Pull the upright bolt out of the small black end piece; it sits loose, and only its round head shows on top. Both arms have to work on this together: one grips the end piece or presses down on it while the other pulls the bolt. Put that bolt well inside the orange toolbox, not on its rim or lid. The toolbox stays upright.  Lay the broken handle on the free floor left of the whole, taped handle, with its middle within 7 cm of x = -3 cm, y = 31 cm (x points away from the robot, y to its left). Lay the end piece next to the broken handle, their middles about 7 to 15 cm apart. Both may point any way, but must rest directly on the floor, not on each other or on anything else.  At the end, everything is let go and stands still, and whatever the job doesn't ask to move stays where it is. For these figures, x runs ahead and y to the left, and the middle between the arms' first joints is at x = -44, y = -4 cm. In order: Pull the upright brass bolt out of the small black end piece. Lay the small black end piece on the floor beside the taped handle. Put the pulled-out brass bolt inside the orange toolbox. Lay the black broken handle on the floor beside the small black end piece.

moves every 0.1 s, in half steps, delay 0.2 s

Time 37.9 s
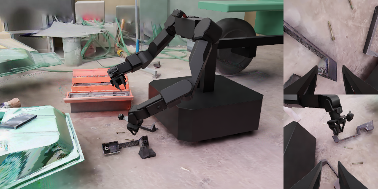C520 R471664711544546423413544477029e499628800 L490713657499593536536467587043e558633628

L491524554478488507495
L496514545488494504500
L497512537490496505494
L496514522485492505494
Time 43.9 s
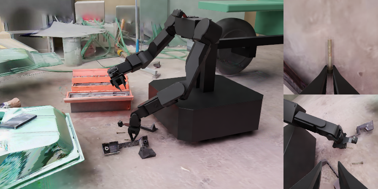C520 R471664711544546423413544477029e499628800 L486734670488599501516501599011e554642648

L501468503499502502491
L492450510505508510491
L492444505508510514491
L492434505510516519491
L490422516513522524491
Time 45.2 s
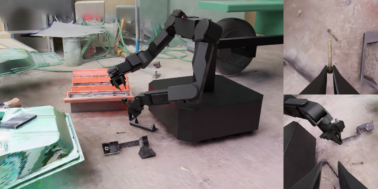C520 R471664711544546423413544477029e499628800 L483700681462587532552491585011e568640631

L494426538514524526491
L494426538514524526491
L491426537514524526491
L489426536512524526491
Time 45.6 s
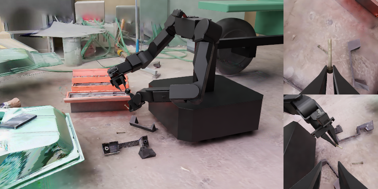C520 R471664711544546423413544477029e499628800 L482690690456577547565491575011e569638628

L492440529510520521491e493494495
L496454522506514517491e497496497
L495472509502506511491
L501482504498504506491
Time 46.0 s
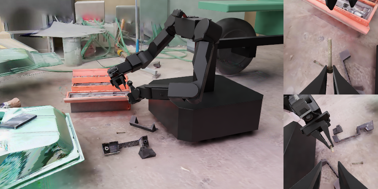C520 R471664711544546423413544477029e499628800 L481679697454565561577494564011e568637627

L499484502498504506491
L499484504498504506491
L499484502
L499484502
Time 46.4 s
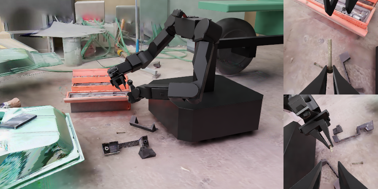C520 R471664711544546423413544477029e499628800 L481678697454564561577494564011e568637627

L499484502
L499484504498502506491
L499484502
L499488502
L499490502
L499492502
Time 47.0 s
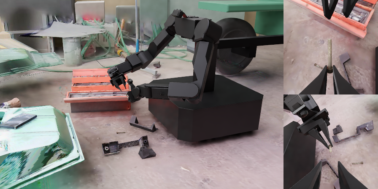C520 R471664711544546423413544477029e499628800 L481677697453564562577495563011e568637627

L499492502
L500492500
L500492500
L500492500
L499492502
L499490502
L500492500
L500492500
L500494500
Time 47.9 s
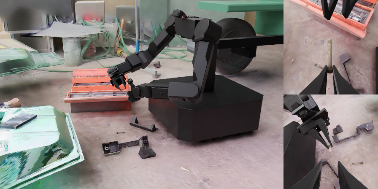C520 R471664711544546423413544477029e499628800 L481677698453564561577496563011e568637627

L500494500
L500494500
L500494500
L500494500
L499496497
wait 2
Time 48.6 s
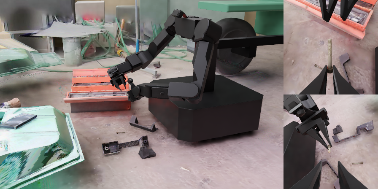C520 R471664711544546423413544477029e499628800 L481676698453563562578496563011e568637627

hold
hold
hold
hold
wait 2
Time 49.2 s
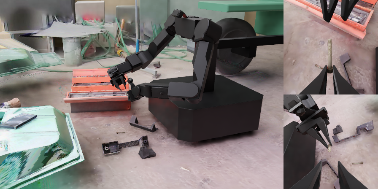C520 R471664711544546423413544477029e499628800 L480676698453563561578497563011e568637627

hold
R507506488
R514512473
R519514466
R525512462
R521512472
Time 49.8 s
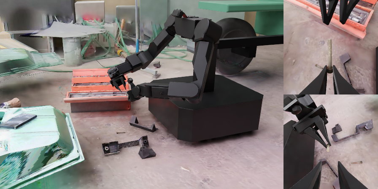C520 R471665709543548423413544478029e499629799 L480676697453563561578497563011e568637627

R512508485
R509506486
R509508486
R513508481
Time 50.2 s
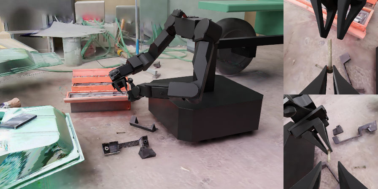C520 R474667705543547423413544478029e500631795 L480676697453563561578497563011e568637627

R514508484
R512510485
R511510487
R508506490
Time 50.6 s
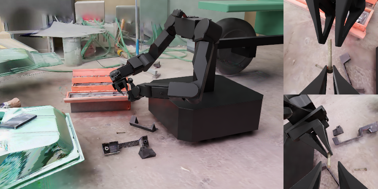C520 R475668702543547423413544478029e501632794 L480676697453563561578497563011e568637627

R506506496
R504506499
R504506499
R504506499
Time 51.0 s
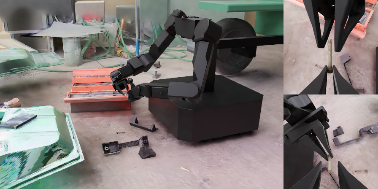C520 R476669701544547423413544477029e501633793 L480676697453563561578497563011e568637627

R503504499
R503504499
R503504499
R503504499
R503504499
R503504499
R503504499
R503502499
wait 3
R500500500498500499471
R500500500498500499471
R500502500500500500486
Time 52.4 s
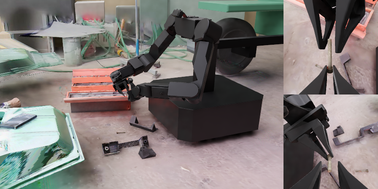C520 R476669701544546423413544478014e501633793 L480676697453563561578497563011e568637627

R500502500500500500495
R500502500500500500495
R500502500500500500495
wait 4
L499500502500500500517
L499500502500500500517
L501500503502500501514
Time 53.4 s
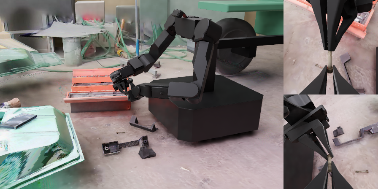C520 R476669701544546423413544477005e502633793 L480676697453564561578497563012e568637627

hold
hold
hold
hold
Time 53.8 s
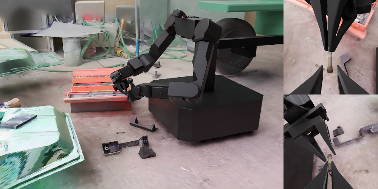C520 R476670701544546423413544477005e502633794 L480676697453563561578497563025e568636626

R491478514 L512500490499502496505
R479458528502502501495 L523498477501502492505
R471450549504512506495 L525508477505502487500
R468450565507520509495 L520520486504504482500
R479452556504516508495 L512522496504504482500
R492466550506520507495 L508534495504502478500
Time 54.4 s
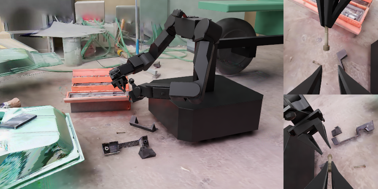C520 R471663708536549421412545488005e503631801 L485676695460565565580490560029e569635624

R490470552510530508495 L512542502504504472500
R494472562510530512495 L514550507503506467500
R489472571510532512495 L513548516505506468500
R485472569511532510495 L512554515503504469500
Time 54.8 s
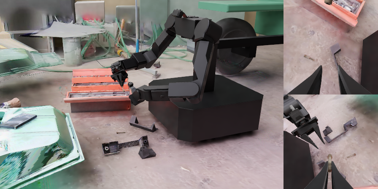C520 R468659719517556419410543510005e510630814 L489682695475569568579474556029e566634625

R486474567511530510495 L514560514499502468500
R494480540505516508495 L507542509497500478500
R493484542505516508495 L507542511494498483500
R481488557510528508495 L510550514491496478500
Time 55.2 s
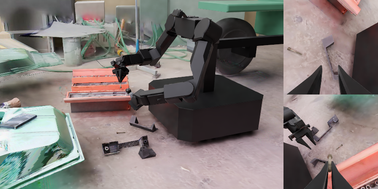C520 R464657732498563422413538533005e519628826 L492691697489572568574460554029e561635629

R492490550509518505495 L510540519494498481500
R490490552508516507495 L509540522491498484500
R479488558510526508495 L511550517485494482500
R486490555511520506495 L513544517488496485500
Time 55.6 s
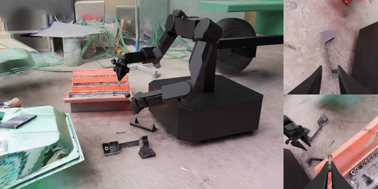C520 R460657741483566427419533549005e524626832 L493699699496578563568456558029e558636633

R488492555511518506495 L514544520488498487500
R478490560510526508495 L515552516480496486500
R486492555508520507495 L517546519484496486500
R487494553508518507495 L520540527490496488500
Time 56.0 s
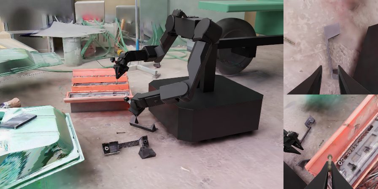C520 R456657754468571437430527566005e529625836 L494707700501585552562459567029e556638637

R480496561510524508495 L518546520483494487500
R484496556509520505495 L522542516487496489500
R484500556509520505495 L518532520493500491500
R479502563510524508495 L514530514490498492500
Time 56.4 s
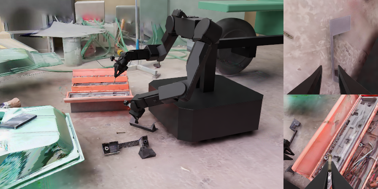C520 R453658765457573447441522578005e534623840 L495713703504589545557461572029e554639642

R485504558509522505495 L514528509492498493500e501512526
R485512558509520503495 L514518514498500495500
R479516563511520506495 L513514511500498494500
R479522569511522504495 L509510505
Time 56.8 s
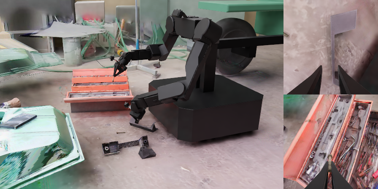C520 R449660776446574459454515588005e538623841 L496716704506592540556464574029e553641645

R489520547506516500495 L505508504
R489524543506514502495 L503506503
R484530554508516503495 L504506506
R486546567506520500495 L503506503
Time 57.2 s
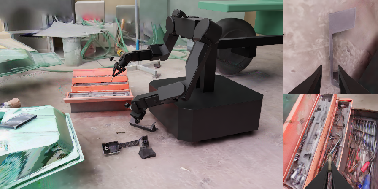C520 R446664786439574470464508593005e541623842 L497716704507592540556464575029e554641646

R491534548504514499495 L502506505
R492536544504514499495 L502506505
R488532545506514502495 L502506505
R492538546504514499495 L502506505
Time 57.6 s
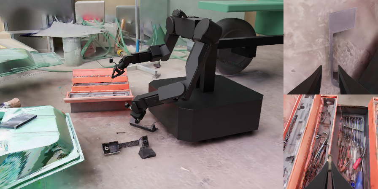C520 R443670796435573479474505597005e542624842 L497717704507592539556464575029e554641646

R493532538504512499495 L502506505
R495524530504508499495 L503504503
R494518523502506501495
R494514521502506501495
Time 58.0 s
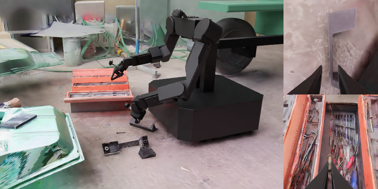C520 R442676803434574486482502598005e543625841 L497717705507592540555463575029e553641646

R496512518
R495510513502504501495
R493508514
R493508512502504501495
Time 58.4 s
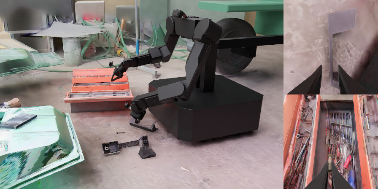C520 R441679807434574489485501599005e543626840 L497717705507592540555463575029e553641646

R493508514502506501495
R495504509
R494500504
R493494502
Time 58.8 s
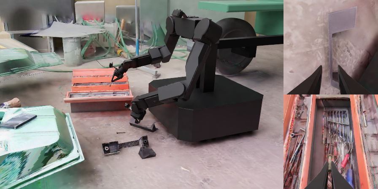C520 R442682809434575491488501599005e543626840 L497717705507592540555463575029e553641647

R493494502
R493494502
R494494500
R494494500
R494494500
R494494500
R493494502
R494494500
R494494500
R494494500
R494494500
R493516502 L501508504
R494540504 L503518510502498501500
R500570506 L505524515
R506586507 L507526515501498498500
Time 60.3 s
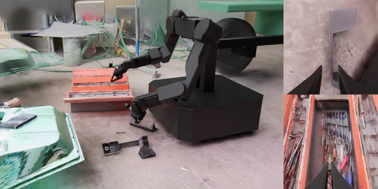C520 R439683810432573492488500599005e542628839 L497719705507591540555463575029e553642647

R506580507 L504522512
R505576510 L505520510
R501576509 L506520507
R504566508 L507516505
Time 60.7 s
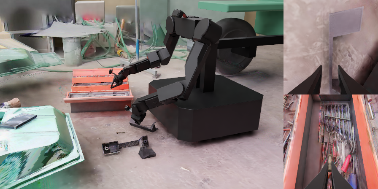C520 R439697811432573492488500599005e540631834 L497723708506591541553462576029e552642650

R507560505 L506516507
R505554504 L503518510
R503552503 L504520512
R506550502 L503520510
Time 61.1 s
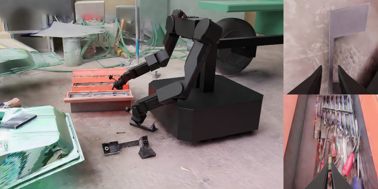C520 R439708812432573492488500599005e537634830 L498726709506591541553462576029e551643653

R506538502 L502520507
R506528500 L501520504
R503516499 L499514504
R501512496 L497510503
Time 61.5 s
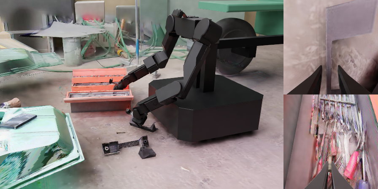C520 R439715812433574492489500599005e534635827 L499730711507591541553462576029e550643656

R506512496 L494502500
R508512495 L492498497
R510512495501498498527 L491496497497500503471
R510512495501498498527 L491496497497500503471
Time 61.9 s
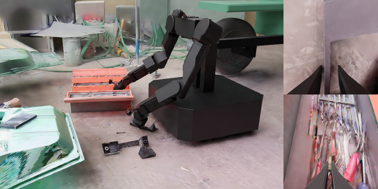C520 R438715813432573492489500599005e534635827 L500732712508591541552461576029e549643658

R510512495501498498520 L491494501501502503486
R508508496 L492494499499502502493
R508508496 L492494499499502502493
R507506498 L491494501501502503493
